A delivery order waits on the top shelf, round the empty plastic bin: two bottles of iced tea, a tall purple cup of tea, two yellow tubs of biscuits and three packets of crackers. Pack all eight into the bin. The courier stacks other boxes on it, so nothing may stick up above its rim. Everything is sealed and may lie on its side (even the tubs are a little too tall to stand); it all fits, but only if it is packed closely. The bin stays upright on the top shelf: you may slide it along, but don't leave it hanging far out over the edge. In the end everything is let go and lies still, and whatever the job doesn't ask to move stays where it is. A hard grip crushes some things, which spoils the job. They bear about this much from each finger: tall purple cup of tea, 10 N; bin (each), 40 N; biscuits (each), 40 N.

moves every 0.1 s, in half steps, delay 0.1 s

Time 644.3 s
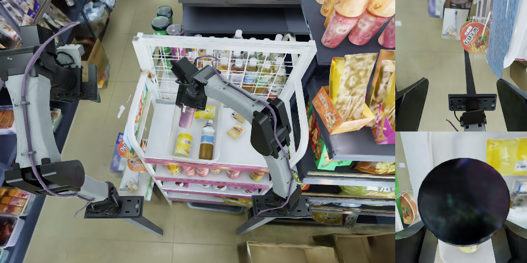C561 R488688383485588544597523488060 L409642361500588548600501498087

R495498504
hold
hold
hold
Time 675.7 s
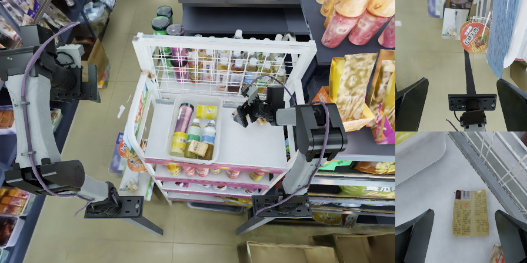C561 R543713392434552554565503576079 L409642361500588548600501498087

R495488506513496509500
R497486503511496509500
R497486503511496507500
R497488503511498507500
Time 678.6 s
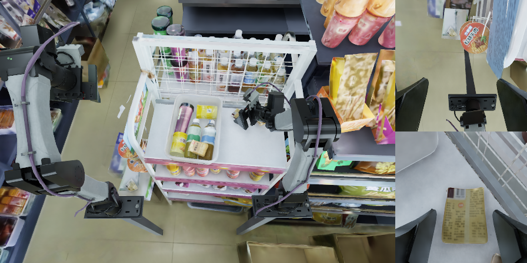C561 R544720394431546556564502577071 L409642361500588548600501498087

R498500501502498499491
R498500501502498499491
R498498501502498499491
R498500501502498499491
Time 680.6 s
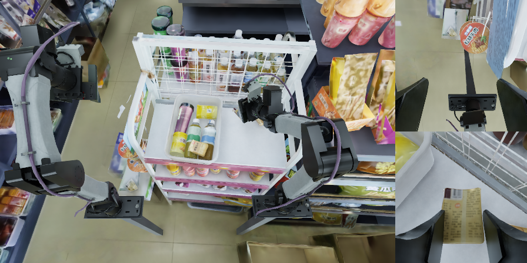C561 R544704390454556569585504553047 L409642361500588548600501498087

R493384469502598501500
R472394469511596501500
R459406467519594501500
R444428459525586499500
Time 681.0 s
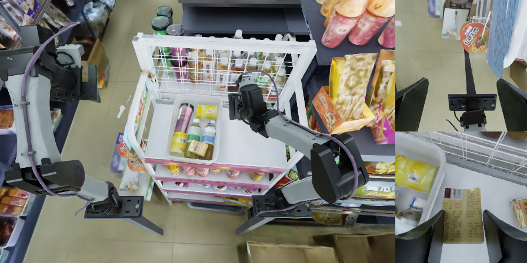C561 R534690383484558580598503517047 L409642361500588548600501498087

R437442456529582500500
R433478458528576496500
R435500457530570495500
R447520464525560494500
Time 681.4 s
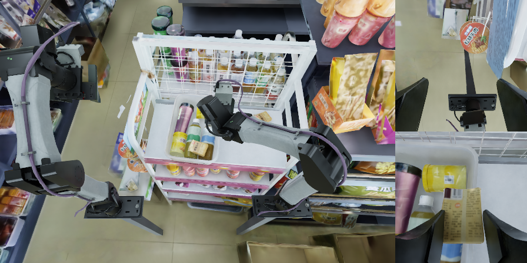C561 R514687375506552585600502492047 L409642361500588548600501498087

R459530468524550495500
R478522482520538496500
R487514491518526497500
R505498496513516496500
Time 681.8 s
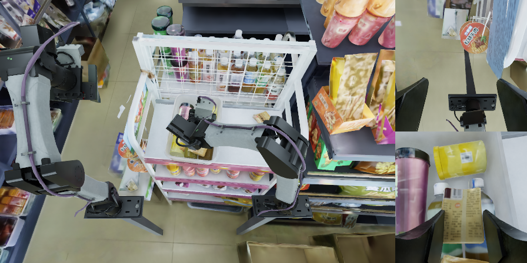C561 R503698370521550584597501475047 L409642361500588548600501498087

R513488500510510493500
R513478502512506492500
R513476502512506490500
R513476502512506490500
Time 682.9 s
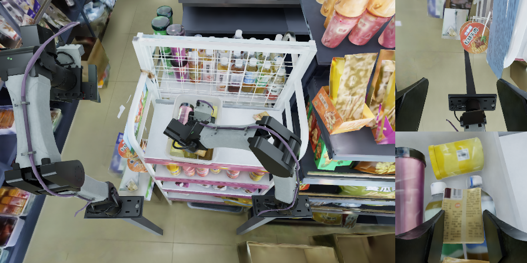C561 R503699369526547584596500471047 L409642361500588548600501498087

R502494501
hold
hold
hold
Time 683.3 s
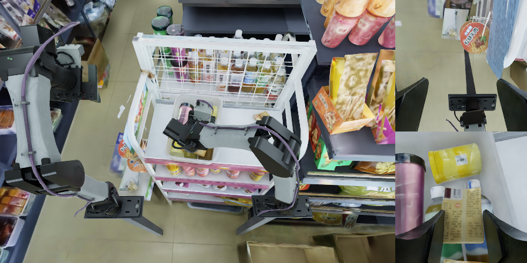C561 R504698370527545585595500470047 L409642361500588548600501498087

hold
R496522507499498504500
R490540516500496508500
R496554514497494505500
R498562509494494502500
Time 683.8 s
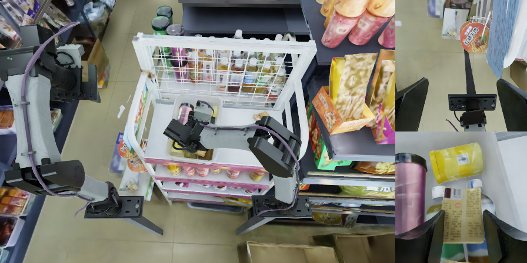C561 R503699370526544586595502470047 L409642361500588548600501498087

R505550503491494498500
R509538502491496497500
R511526501491498497526
R511522501491498497526
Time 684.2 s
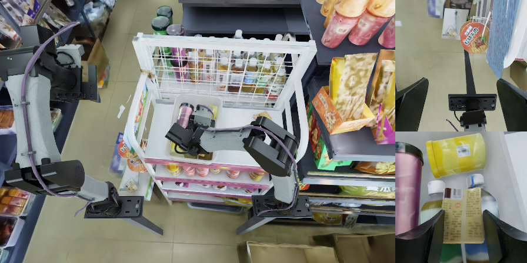C561 R503704370525545586596501472051 L409642361500588548600501498087

R516488499490500495518
R524454495488500493500
R527434500489502497500
R529416506492506507500
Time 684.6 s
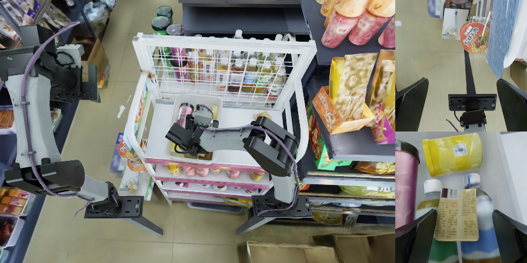C561 R505703369526545585596496472072 L409642361500588548600501498087

R561426515494516514500
R591446518493526519500
R624470530492538523514
R641490533493544525514
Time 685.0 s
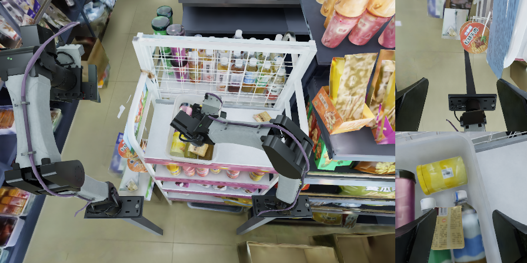C561 R513692373532546583593502463075 L409642361500588548600501498087

R648510539495548526509
R640520543498550528500
R636544543497550524500
R634562541496550522500
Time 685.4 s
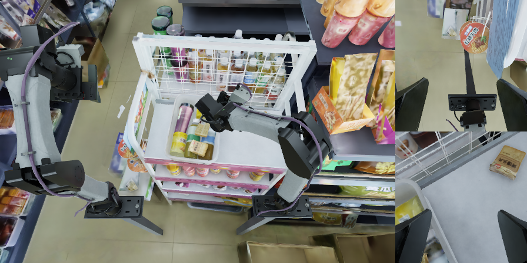C561 R538693380550550571579508439086 L409642361500588548600501498087

R631574538495548518500
R624584538494546516500
R603584531493538512500
R587576526495530510500
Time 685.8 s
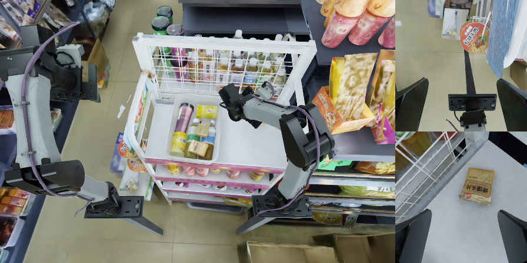C561 R559699386564553556561510421086 L409642361500588548600501498087

R558562518496520507500
R541552513496514507500
R522538504495508506500
R514524498495506504500
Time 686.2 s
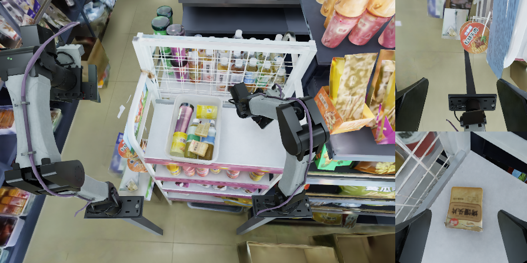C561 R571708389571554545549507413086 L409642361500588548600501498087

R508516498497504503500
R508514498
R506512500
R506512500
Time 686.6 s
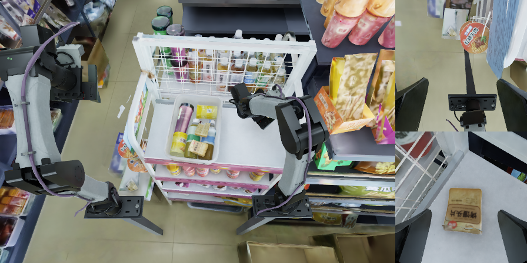C561 R572710389572554544548507412086 L409642361500588548600501498087

R506512500
R506512500
R506512500
R504508501
R501506502
R496504501
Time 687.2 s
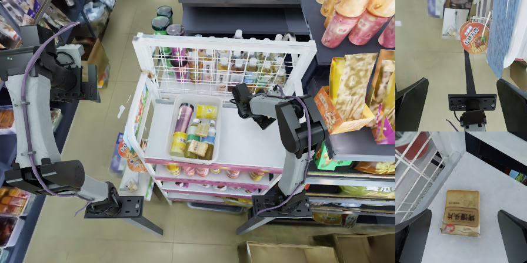C561 R573711389572555542547506412086 L409642361500588548600501498087

R496504501
hold
hold
hold
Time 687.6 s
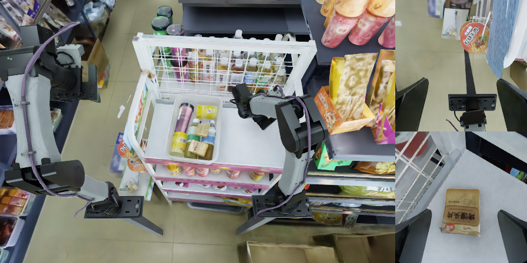C561 R573711389572556542547506412086 L409642361500588548600501498087

hold
R500506515504502501500
R500514527507504502500
R500528521504504501500
R501534510
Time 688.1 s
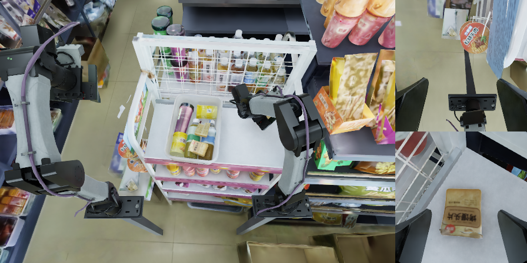C561 R573714390572556541546506411086 L409642361500588548600501498087

R501528502502500499500
R501526498
R502520493498500499495
R502514493498500499495
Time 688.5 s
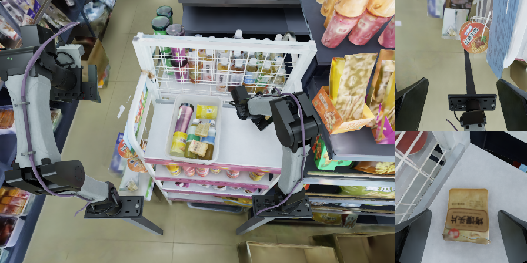C561 R573718391572556541545507411085 L409642361500588548600501498087

R503508495498500499489
R501504496500500500489
R501504496500500500489
R501504496500500500489
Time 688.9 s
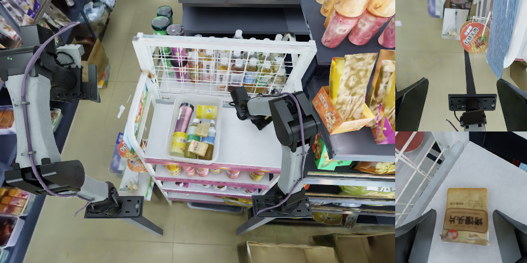C561 R573719391572556541545507411072 L409642361500588548600501498087

R503504495498500499489
R503504495498500499489
R503504495498500499489
R503504495498500499489
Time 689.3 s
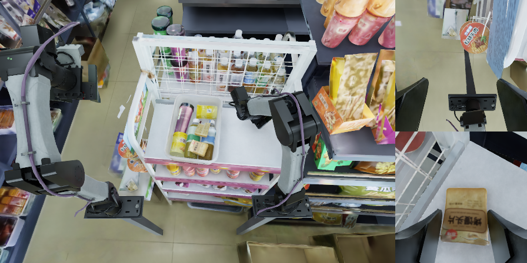C561 R573719391572556541545507411056 L409642361500588548600501498087

R503504495498500499489
R501502496498500499489
R501502496498500501489
R501502498500500500489
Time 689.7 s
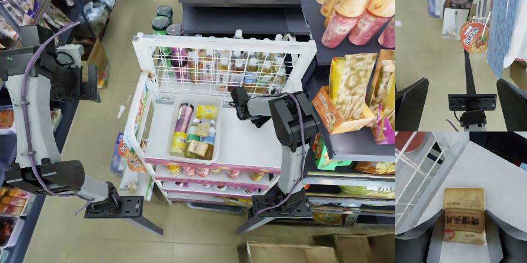C561 R573719391572556541545507411049 L409642361500588548600501498087

R501502498500500500495
R499502498500500500495
R498466501498498501495
R495430504498494501505
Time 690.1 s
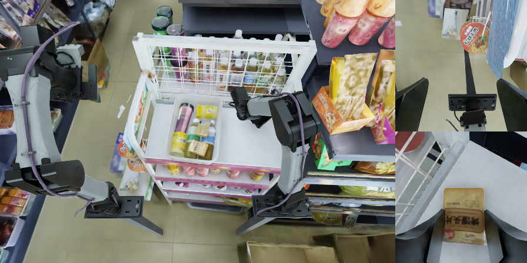C561 R573719391572556541545507411049 L409642361500588548600501498087

R464420505498472509500
R434412509501450516500
R414404505504432520500
R403408498503420518500
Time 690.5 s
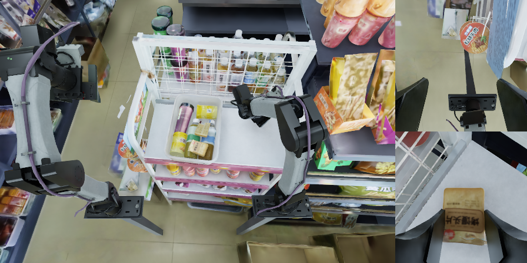C561 R570713389565560546554506416049 L409642361500588548600501498087

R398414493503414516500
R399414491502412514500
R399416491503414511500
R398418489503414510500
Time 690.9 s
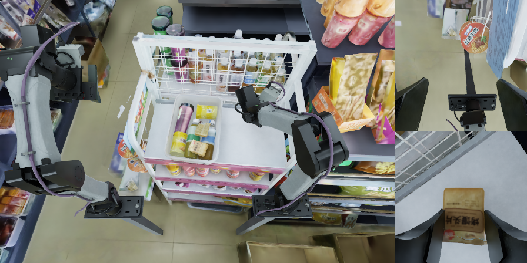C561 R559705384540567563580508440047 L409642361500588548600501498087

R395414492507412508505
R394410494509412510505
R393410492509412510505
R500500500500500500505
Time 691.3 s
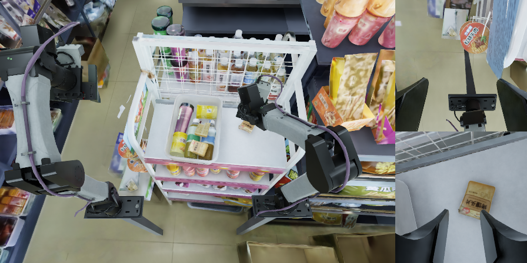C561 R548697382512570570596511473040 L409642361500588548600501498087

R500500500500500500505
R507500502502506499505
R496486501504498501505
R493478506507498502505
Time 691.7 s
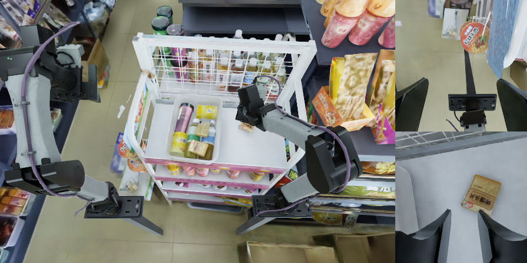C561 R546699380509572568597510477033 L409642361500588548600501498087

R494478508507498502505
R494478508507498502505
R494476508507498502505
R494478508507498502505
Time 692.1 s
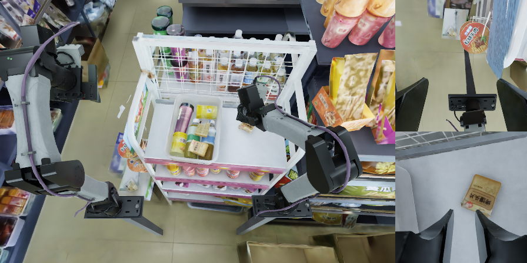C561 R546699380509572568597510477027 L409642361500588548600501498087

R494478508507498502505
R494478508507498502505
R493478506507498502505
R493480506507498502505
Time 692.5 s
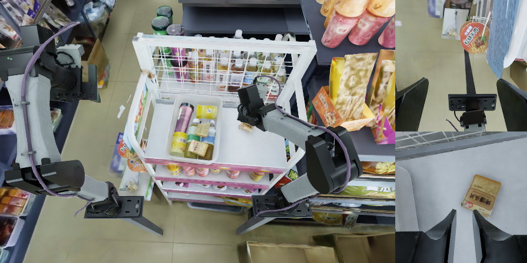C561 R546699380509572569597510477020 L409642361500588548600501498087

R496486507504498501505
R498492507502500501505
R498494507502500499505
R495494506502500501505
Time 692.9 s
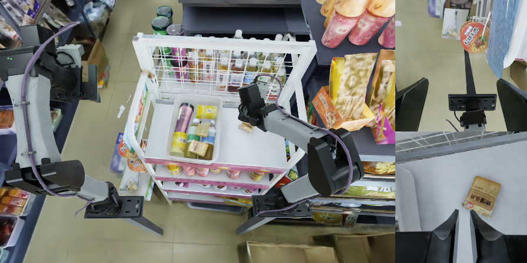C561 R546697380509571570597511477014 L409642361500588548600501498087

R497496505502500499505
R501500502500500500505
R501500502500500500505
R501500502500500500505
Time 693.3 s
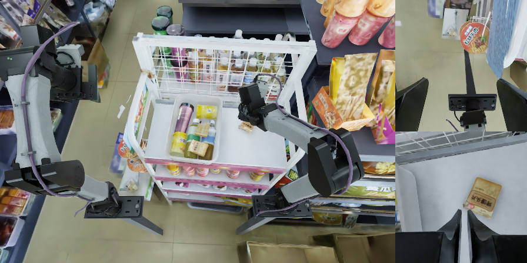C561 R546697381508571570597511477006 L409642361500588548600501498087

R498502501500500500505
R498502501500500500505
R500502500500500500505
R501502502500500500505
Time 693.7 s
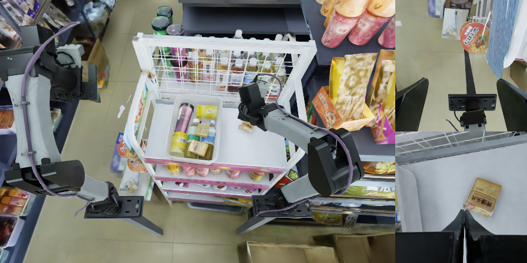C561 R546697381508571570597511477000 L409642361500588548600501498087

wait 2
R517518488491516497500
R535532477481534493500
R544552474469548495500
R550570472459558496500
R546580473456562499540
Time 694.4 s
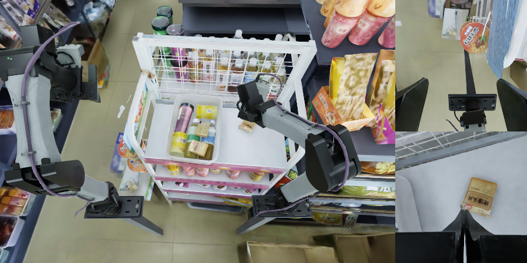C561 R548698381516574565593509466000 L409642361500588548600501498087

R549578475454564501540
R541568477459556504540
R533558478464550507540
R524550476473536506540
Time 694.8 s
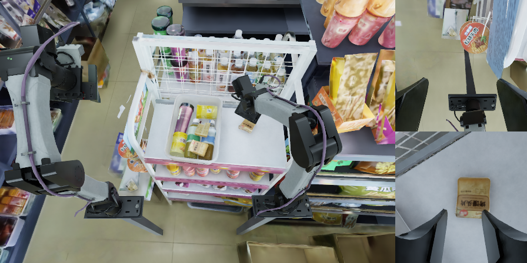C561 R552707384529583547581505442053 L409642361500588548600501498087

R516546478476528505524
R510538476480516504507
R504532480484508501500
R505526475485504500500
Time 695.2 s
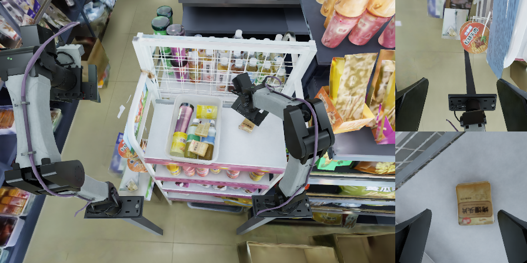C561 R552710385531586541575505434086 L409642361500588548600501498087

R507524475485504500500
R507524475485504500500
R509524474485504500500
R509526474485504500500
R509526474485504500500
R509524474485504500500
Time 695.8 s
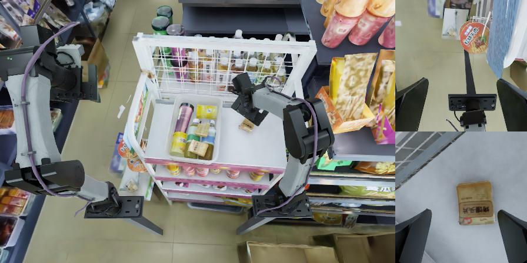C561 R552710385531586540575505434086 L409642361500588548600501498087

R508518479487504500500
R506512484491502498500
R503506491
R501502496
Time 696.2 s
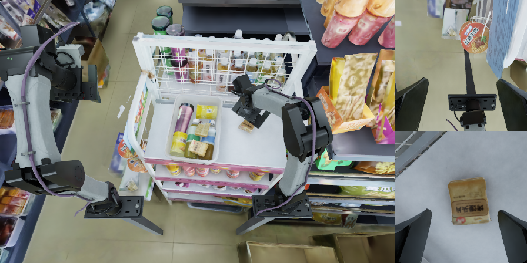C561 R553713383531588535574501432086 L409642361500588548600501498087

hold
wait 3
R497502511509488502500
R497504524518476503500
R500526513511478501500
